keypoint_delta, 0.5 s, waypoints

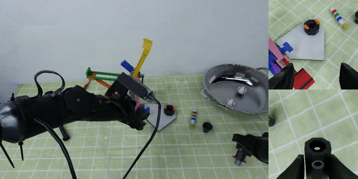R 294 480 225, -4 87 49, 90 24 -36, 23. L -10 376 297, 56 69 47, 65 -1 -76, 48. Camera 547, -5 70 71, 100 7 0

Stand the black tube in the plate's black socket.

R457484544473426558434412596 L500500500503500497497500503
